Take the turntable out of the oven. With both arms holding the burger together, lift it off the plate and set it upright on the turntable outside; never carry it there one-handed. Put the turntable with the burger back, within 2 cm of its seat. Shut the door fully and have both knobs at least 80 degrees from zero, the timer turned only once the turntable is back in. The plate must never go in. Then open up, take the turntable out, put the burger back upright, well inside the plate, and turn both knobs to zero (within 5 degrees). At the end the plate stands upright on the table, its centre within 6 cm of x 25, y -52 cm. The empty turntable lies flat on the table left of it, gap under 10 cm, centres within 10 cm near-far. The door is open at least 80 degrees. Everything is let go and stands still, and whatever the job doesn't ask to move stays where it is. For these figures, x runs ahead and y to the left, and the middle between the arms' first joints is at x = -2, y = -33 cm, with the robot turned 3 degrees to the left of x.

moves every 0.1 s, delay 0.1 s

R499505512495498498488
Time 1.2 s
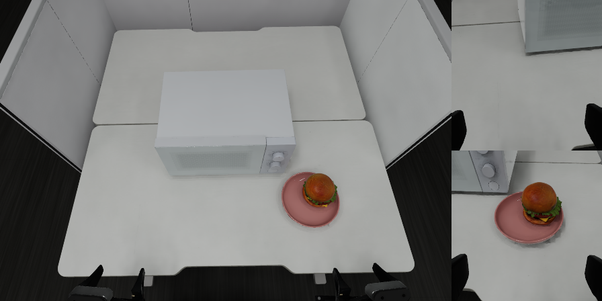C562 R577689262495553585600508501100 L430682264508551586600500491100

R498510524491496496488
R494515535488495494475
R492516540488496493481
R492514537490497493490
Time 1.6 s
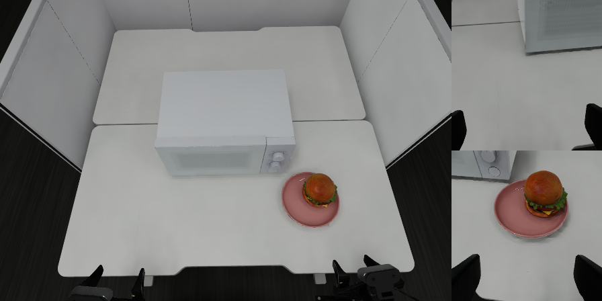C562 R576692269494563577600504505075 L430682264508551586600500491100

R488515536491497492480
R485517536491497491481
R483518535492497491490
R481518534494498490482
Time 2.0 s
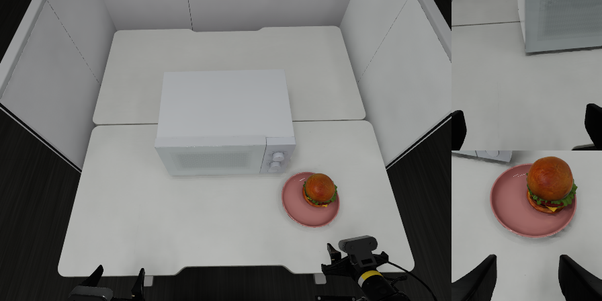C562 R573698280497574567600497509052 L430682264508551586600500491100

R479518534495498490482
R477518532495498491490
R475518532496498492500
R473520530496497492500
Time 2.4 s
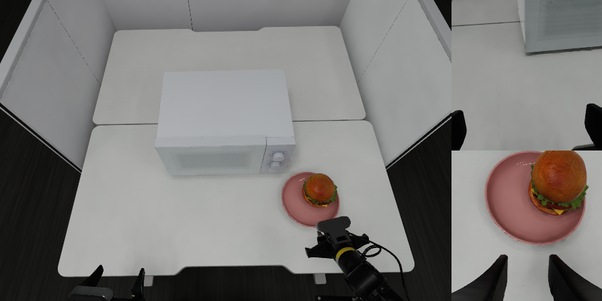C562 R567706289505580559598486512034 L430682264508551586600500491100

R473521529497497492500
R473522528497497492500
R473524527497497492500
R473524526498497493500
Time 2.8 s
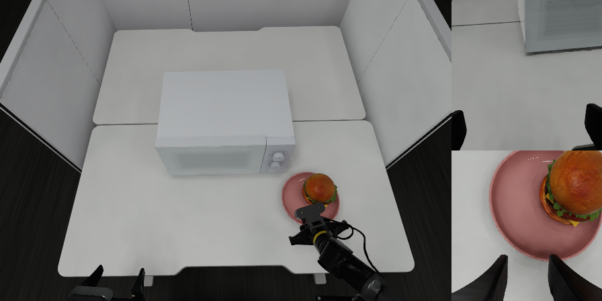C562 R560714298512584553596476516034 L430682264508551586600500491100

R474524524499498493500
R476523521500498494500
R480520518500498495500
R483516515500498496500
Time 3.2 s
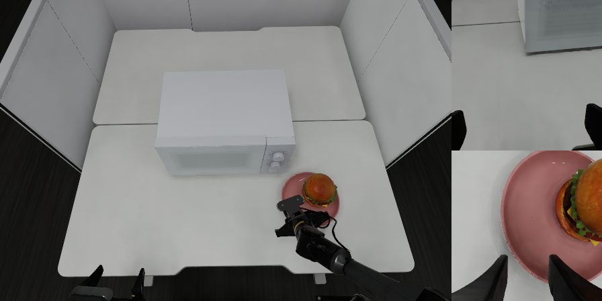C562 R553723305519584550593468519034 L430682264508551586600500491100

R486511513500498497500
R488509511
R489508509
R490507508501499499500
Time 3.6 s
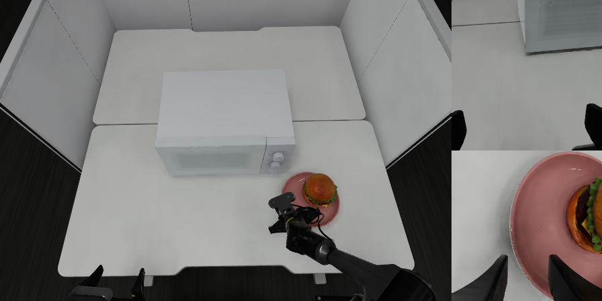C562 R550727308521584549592465520034 L430682264508551586600500491100

R490505508
R491505508501498499500
R491505507
R492505506501499499500
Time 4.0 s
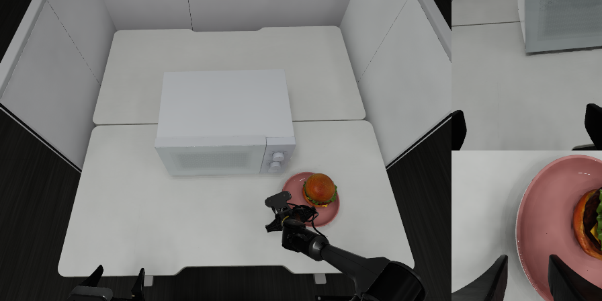C562 R549730310522584549591464521034 L430682264508551586600500491100

R493503505
R495501504
R496499504
R496499503
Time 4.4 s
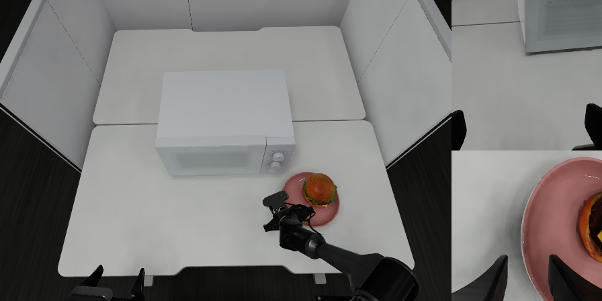C562 R547731311522584550591464521034 L430682264508551586600500491100

R496499503
R496499503
R497499503
R498499502
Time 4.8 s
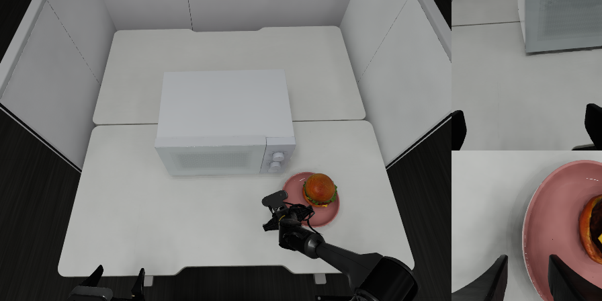C562 R547731311522584550591464521034 L430682264508551586600500491100

hold
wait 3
R501507504
R502514508
R503519512
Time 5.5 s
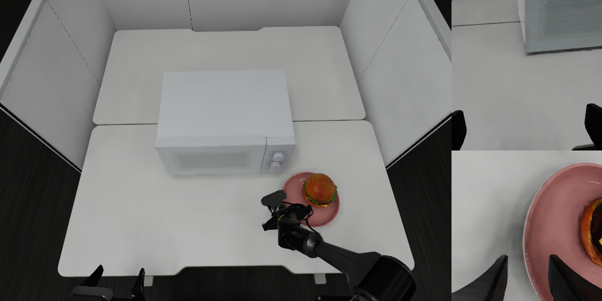C562 R546732312522583550590463522034 L430682264508551586600500491100

R504521514
R504521515
R504519514
R503512510
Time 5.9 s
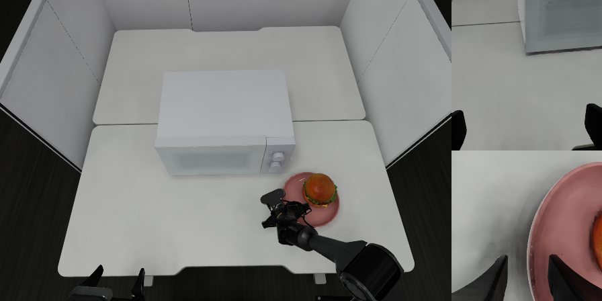C562 R547739316521584550590463522034 L430682264508551586600500491100

R502505505
R502501502501500500466
R502500502500500500466
R502500501500501500480
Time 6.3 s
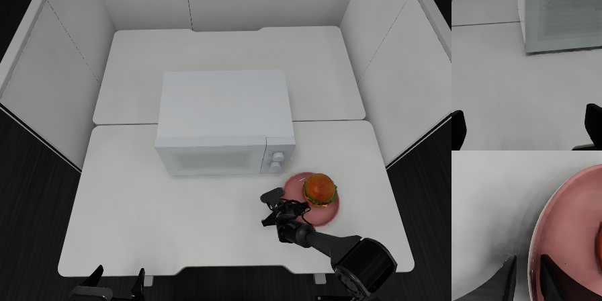C562 R547741317521583551590463523013 L430682264508551586600500491100

R503501500500501500494
R502501500500501500494
R502501500500501500494
R502492500
R502484500
R502478500
R502472502501499499494
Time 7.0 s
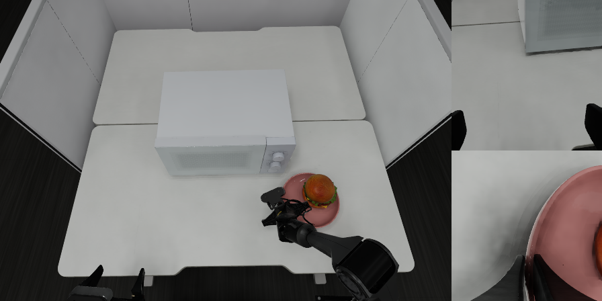C562 R547740317521584550591465522007 L430682264508551586600500491100

R503477503502499498494
R503484503502499497494
R503489503
R502491503
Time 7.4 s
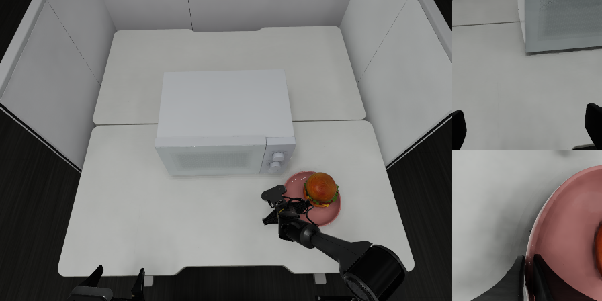C562 R547736317521584550591465522007 L430682264508551586600500491100

R502491503
R502491503
R501492502
R501495501
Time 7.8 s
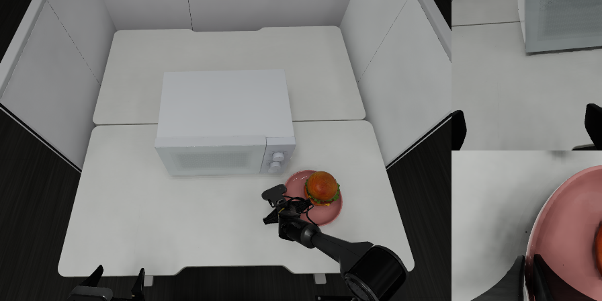C562 R548735318522584550590463522007 L430682264508551586600500491100

R500498501
hold
hold
R496501485500498500494
R493502470500496500494
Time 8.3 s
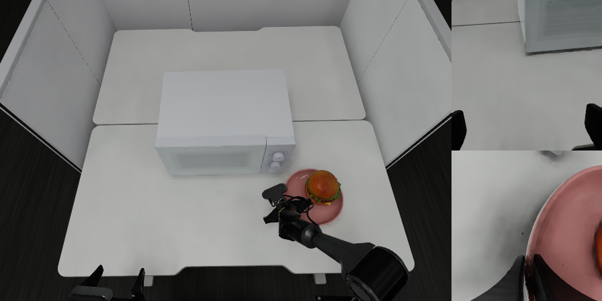C562 R548734318522583551590463522007 L430682264508551586600500491100

R494503472500496500494
R495504469499496500494
R494504466500495500494
R493504460500494500494
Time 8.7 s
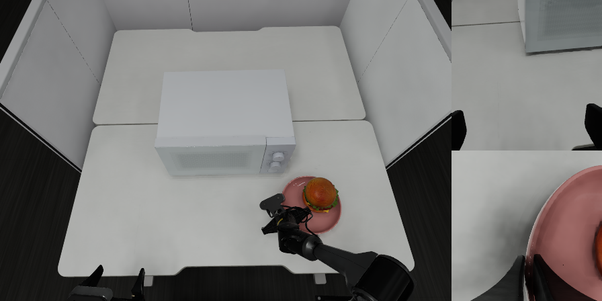C562 R545734309519583552589463526007 L430682264508551586600500491100

R492505457500495500494
R493505456500495499494
R494505458500495499494
R498504471500497499494
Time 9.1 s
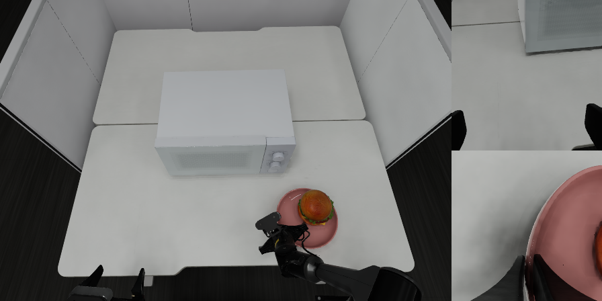C562 R541734295514583553587464533007 L430682264508551586600500491100

R500506476500498499494
R501508478
R501509477499499498494
R502508480499499499494
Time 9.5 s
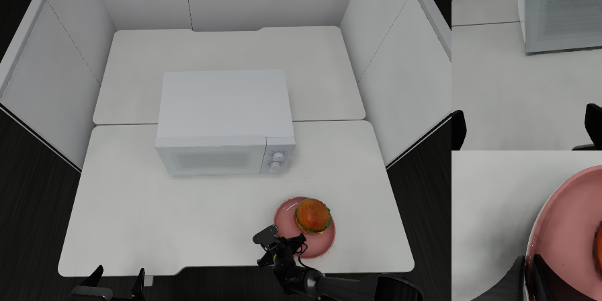C562 R538735288512583554586464536007 L430682264508551586600500491100

R504507486
R506510491
R506511495
R506513497
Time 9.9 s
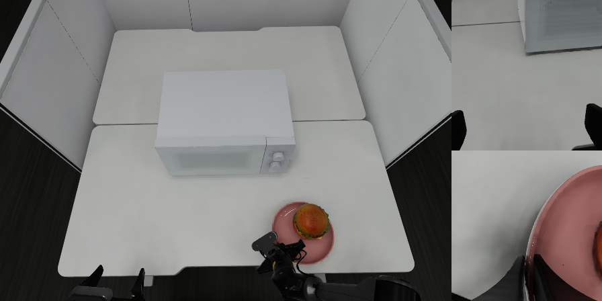C562 R537736284511583554586465537007 L430682264508551586600500491100

R505515497
R504516497
R504515496
R504512496
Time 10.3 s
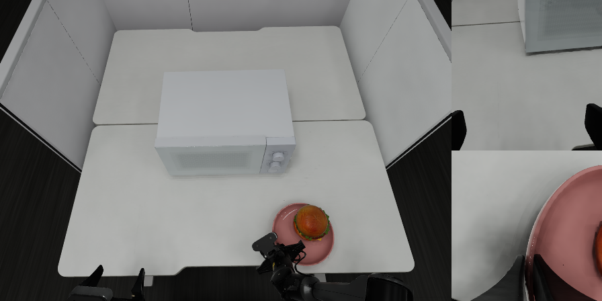C562 R538739284512583555586464536007 L430682264508551586600500491100

R504509496
R505507497
R505506497
R505506497499499497494
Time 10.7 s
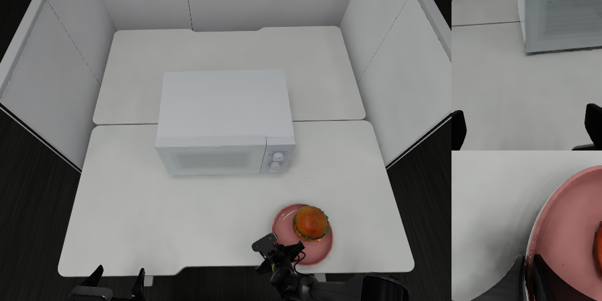C562 R538740284511583555587465535007 L430682264508551586600500491100

R505506497499499497494
R504505497
R503503498
R501502499
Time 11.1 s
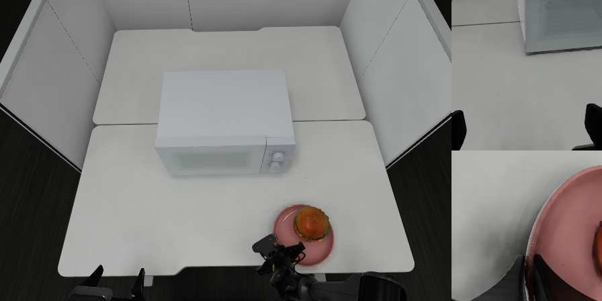C562 R539741283513583554586463536007 L430682264508551586600500491100

hold
hold
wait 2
R501501499500500500524
R501501499500500500524
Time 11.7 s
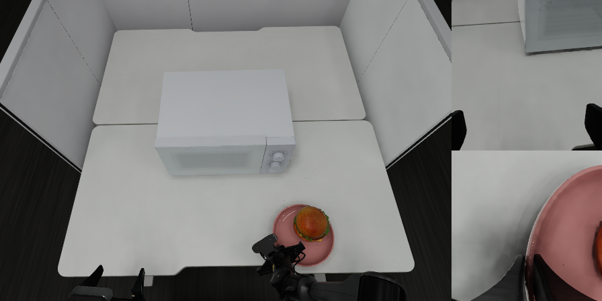C562 R539741283513583554585463537009 L430682264508551586600500491100

R501501499499500500517
R500500500
hold
hold
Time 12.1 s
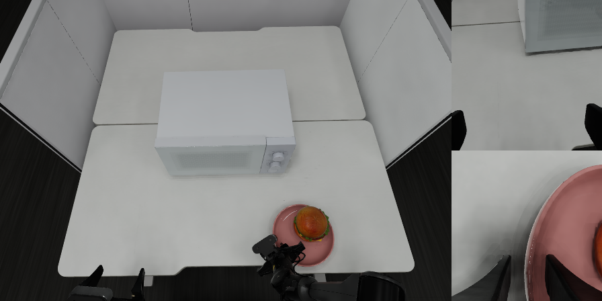C562 R539741283513583554585462538029 L430682264508551586600500491100

hold
R498487492
R498475485
R494469499498502506495
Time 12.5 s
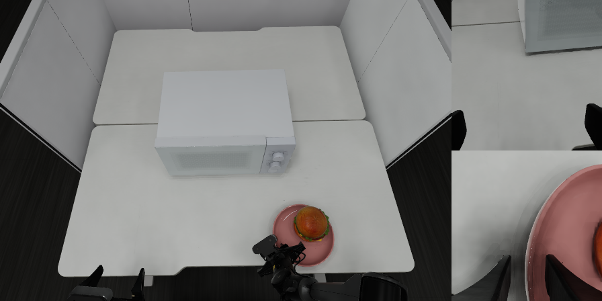C562 R539740282512583554585463538029 L430682264508551586600500491100

R491468517495502510495
R492478520496501509500
R491485527497500511491 L503496508498503499487
R490489533497500513491 L506492516496505499487
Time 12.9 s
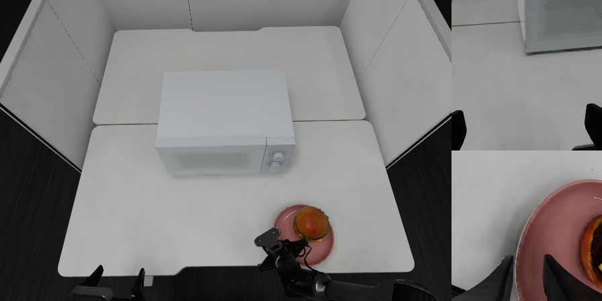C562 R538732285508586550588471537023 L430682264508552585600500491098

R489489542497501516495 L508488522494507498492
R489490531498499513500 L506487518497506499500
R490491532500499513492 L511484523497507498480
R491492536502500514493 L513482530495508498481
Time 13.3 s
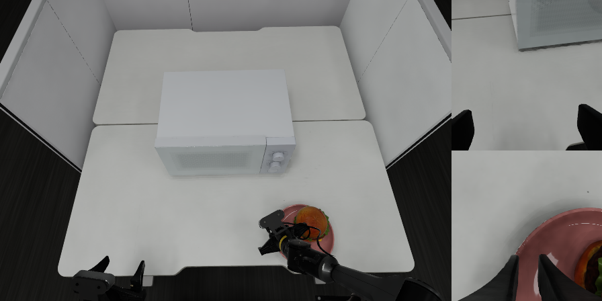C562 R537730295497589546592484536014 L432680270513558581599498485083

R491492544503500517500 L517479538494510498490
R491494545505500517500 L521478541495511498482
R492495544507501517500 L522480541495509499482
R492495543508502516500 L522482540495508499490
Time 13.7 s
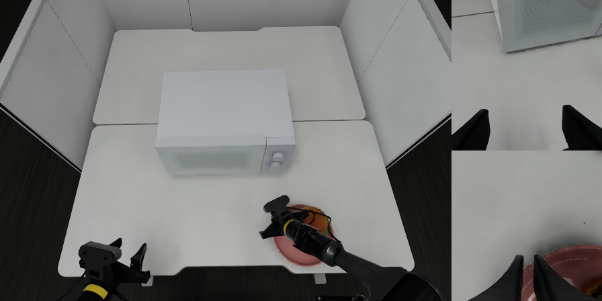C562 R537730307484586548594498535009 L437675281521565573597496476057

R494496542510503515491 L525484540496507499482
R494496539511503513491 L525485540497506500483
R496496529510502509500 L517489528499503500491
R498496532512504508500 L518489527499504500500
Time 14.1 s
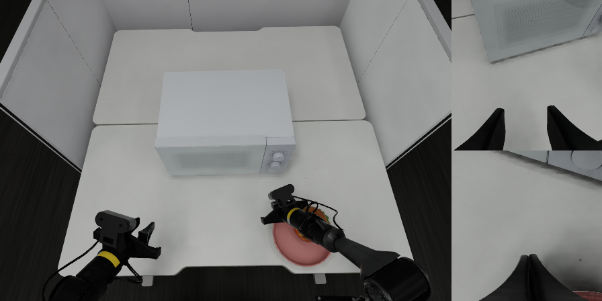C562 R537731318474579555594509532000 L445671292527569567595494468035

R499496524509504506500 L513491518
R500497526510505506500 L518491524499503500484
R501498529512506506500 L523491529499504500484
R503499534514508507500 L529490536498505500492
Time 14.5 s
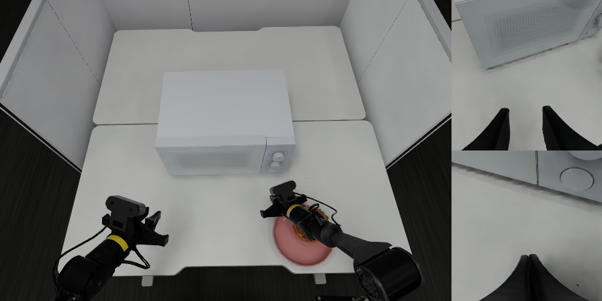C562 R537733325472573562595512529000 L450670299529571564593494465024

R504499534515510506500 L530491537498505501487
R505498533516510504500 L532491537499505501487
R505498532516511503500 L532494536499504501494
R504496531516510502500 L533493535500504501495
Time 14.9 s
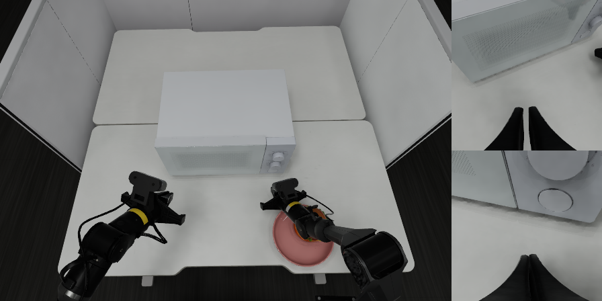C562 R539736333476563574597513521000 L460669310530575559592494460005

R502495529515510501500 L534494535500504500495
R500495527515509501500 L534495535500504500500
R499494519511506501500 L524496524
R498493518508504501500 L525497523
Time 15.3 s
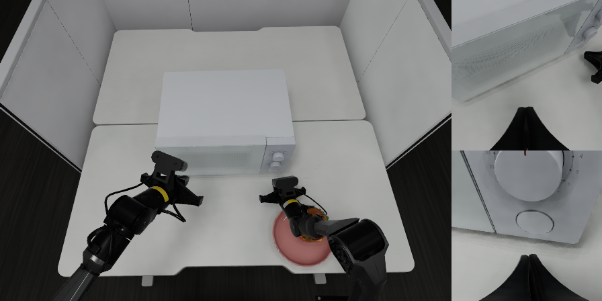C562 R540738341484553584599511512000 L470669321531577556590495456000

R496493518506501500500 L528497525501502501500
R494494521505500500500 L534497530
R496495516504500500500 L524498521
R497496515 L524500520500502500500
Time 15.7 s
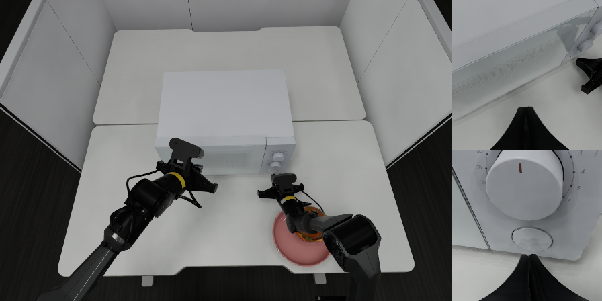C562 R539738346486549586599511510000 L479669329532577556589496455000

R498497516 L527500523501502501500
R498498519 L534501528501503501500
R498498514 L525501518
R498497510 L524502518
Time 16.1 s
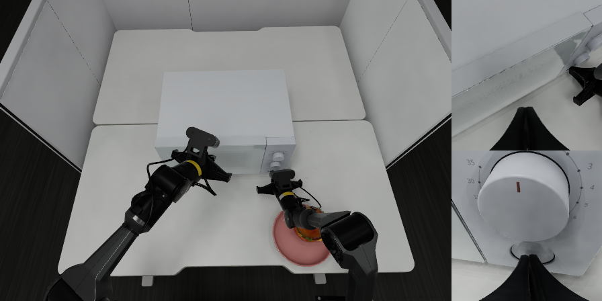C562 R539738349486549586599511510000 L488669336532576556588497453000

R499494508 L527502521501502501500
R499494507 L534503526
R499493507503500501500 L525503517
R500492500503500501500 L525504517501501500500
